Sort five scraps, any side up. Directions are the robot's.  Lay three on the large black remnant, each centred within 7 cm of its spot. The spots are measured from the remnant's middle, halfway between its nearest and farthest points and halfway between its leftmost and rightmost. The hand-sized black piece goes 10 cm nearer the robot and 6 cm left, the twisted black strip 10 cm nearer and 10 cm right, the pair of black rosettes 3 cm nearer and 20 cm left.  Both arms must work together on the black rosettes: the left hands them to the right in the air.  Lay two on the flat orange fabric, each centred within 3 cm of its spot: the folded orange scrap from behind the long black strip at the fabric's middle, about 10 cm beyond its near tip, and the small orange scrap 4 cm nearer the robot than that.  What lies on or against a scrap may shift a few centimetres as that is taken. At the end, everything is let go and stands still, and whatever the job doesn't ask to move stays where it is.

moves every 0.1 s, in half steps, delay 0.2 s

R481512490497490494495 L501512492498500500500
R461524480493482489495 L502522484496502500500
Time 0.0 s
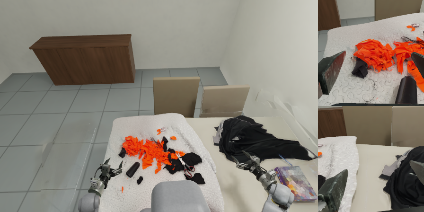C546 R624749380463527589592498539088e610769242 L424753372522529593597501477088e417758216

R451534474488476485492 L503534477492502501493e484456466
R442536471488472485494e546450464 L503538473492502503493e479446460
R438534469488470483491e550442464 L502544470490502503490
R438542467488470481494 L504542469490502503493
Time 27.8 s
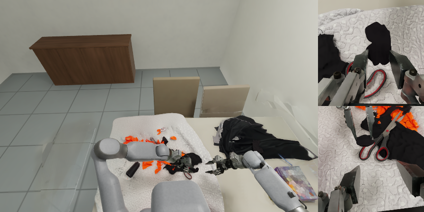C546 R571766360431571512517500598055e652704264 L555775358573567490486499401029e430671343

R485500490 L504498503
R487500491
R489498491 Le494510501
R489498491 Le494510501
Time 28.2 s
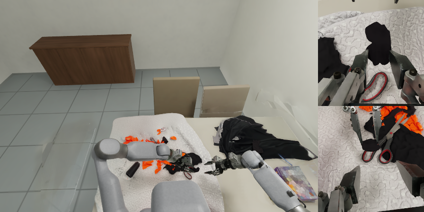C546 R569766359430571510515500599055e652704264 L556774359574567489486500401029e429673344

R489498491
R491498495
R494500497
hold
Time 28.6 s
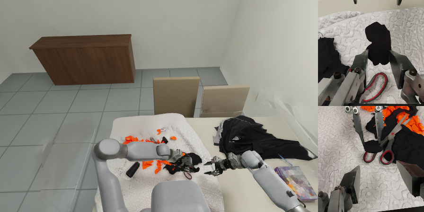C546 R568766358430570510514501599055e652704264 L556774359574567489486499401029e429674344

hold
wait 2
R488508503500500500496
R478514505
R474518501
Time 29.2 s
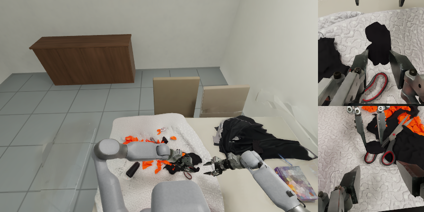C546 R567767358430570510514500599054e652703265 L556774359574567489486500401029e429674344

R484512498
R488510497498500498494
R488508501500500500494
R486510502500500500495
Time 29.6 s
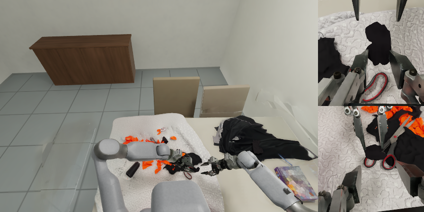C546 R563769359430571510514500599050e652702268 L556774359574567489486500401028e429674344

R488510501
R488510499
R488510499
R492508499
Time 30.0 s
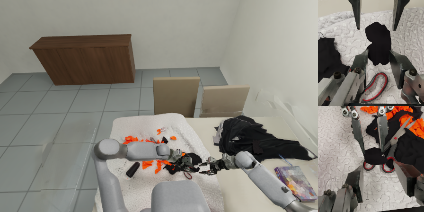C546 R561770359430570510514500599046e652701270 L556774359574567489486500401028e429674344

R498504498498500500460
R500500500500500500460
R502500500500500498464
R502500500500500498472
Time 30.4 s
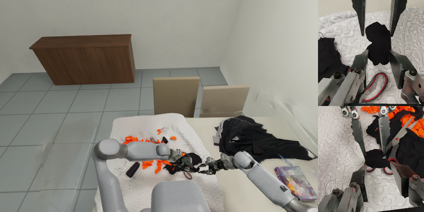C546 R560771359430570510514501599028e652700271 L556774359574567489486500401028e429674344

R502502500500500500472
R502502500500500500472
hold
hold
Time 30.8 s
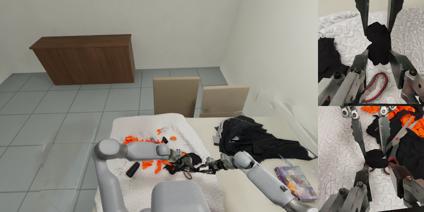C546 R560771359430571510514501599028e652700271 L556774359574567489486499401028e429674344

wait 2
L500500500500500498516
L500500500500500498516
L500500500500500500514
L500502498500500500506
hold
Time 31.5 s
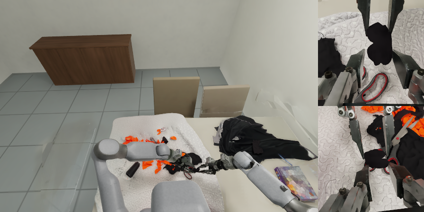C546 R560771359430571509514501599028e652700271 L556774359574566489486499401042e429674344

hold
hold
L492494499
L482486502
R520500514500506502490 L473480511
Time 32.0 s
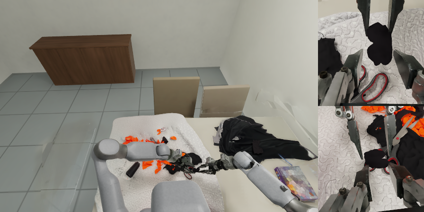C546 R560771359430571509514501599028e652700270 L556774359574566490486499401043e428674343

R539500526502512502490 L470478518
R559502537504518502490 L473484527500496502500
R565502541504520503490 L476490537502494502500
R570500544504522503490 L479498541500494502500e485508496
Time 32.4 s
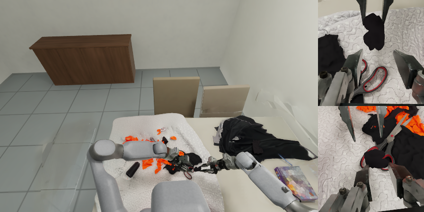C546 R565772362430570514520500598028e652702268 L551770362574566490487499401043e424672341

R570500546504524503490 L481502545500494502500e488512499
R568498546504522503490 L485502544500492502500
R568500544504522503490 L485502542500492502500
R570500546504522503490 L485504542500494500500
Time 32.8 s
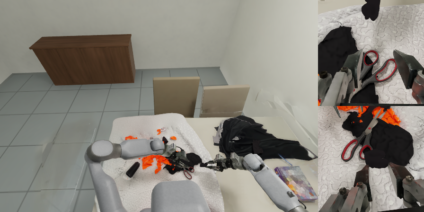C546 R578772370431567526534499594028e652704263 L547771370573568493491500400043e422673340

R570500544504522503490 L483506544500494500500
R571502542504522503490 L481506545500492502505
R569502540504522503490 L483504544500492502505
R569502542504522503490 L483504542500494502505
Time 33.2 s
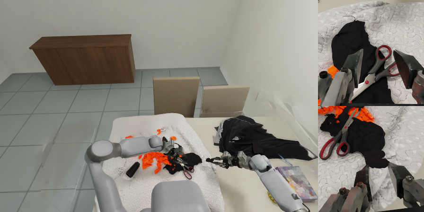C546 R590772378434565538547497588028e651705260 L544772378573568497496500400044e422674341

R569502542504520503490 L483506542500494502500
R571502542504520502490 L483506542500492502500
R571504542502522502490 L483506542498492502500
R569500540504522503490 L483506542498494502500
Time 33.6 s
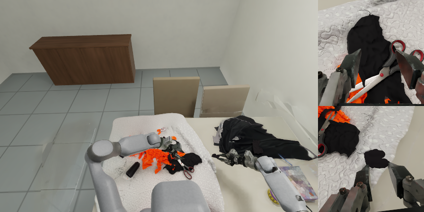C546 R603773385438562548559496581028e651706259 L540772386572569500501500400049e422675341

R569502540504520503490 L483506544500494502500
R569502540504520503490 L485506544500494502500
R569504542502520502490 L485506542500494502500
R567502540502520502490 L483506542500492502500
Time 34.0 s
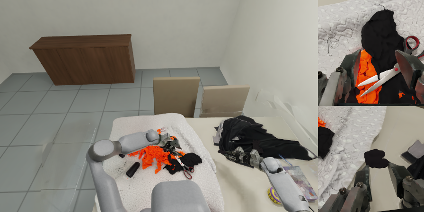C546 R616773393444558558570496571028e651706260 L537773394571570503505499400049e423676342

R567502540504520502490 L483506542500492502500e498516504
R569502540504522502490 L483506540500494502505e501518506
R569504540502522502490 L485502542500494500505
R567502540504520502490 L485502544500494500505
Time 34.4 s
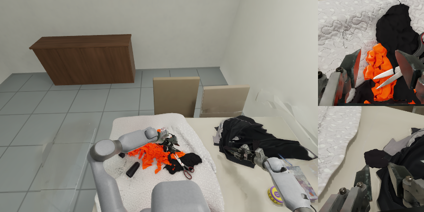C546 R628774401452556567580497560028e652704263 L534775402570571506509500400050e423678343

R569502540504520502490 L487502544500494502500
R569504538502518502490 L485504542500494502500
R569506538502516502490 L483504544500494500500
R571510538502518500490 L483508542498494500500
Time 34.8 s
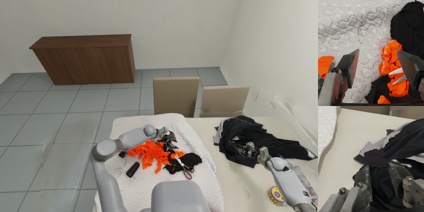C546 R641774408460552575587498549028e652702268 L531775410569572509513500401054e425680344

R571514536500518500490 L485508542500494502500
R567518534502518502490 L485508542500494502500
R569522536502520500490 L483508542500494502500
R566538530500524500490 L481510543500492502500e505526507
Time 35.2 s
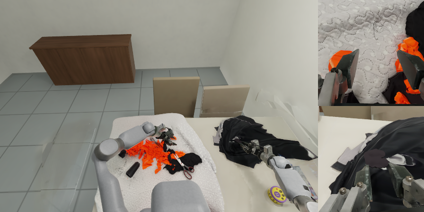C546 R653774416468549581593499537028e651698277 L528777418568572511517500401054e427683345

R560542531502524502490 L483512542500492502500e505528507
R545552523500520502490 L487512540498492500505
R538558516500516500490 L487514540500492502505
R523554509500508498490 L490512533500492502505
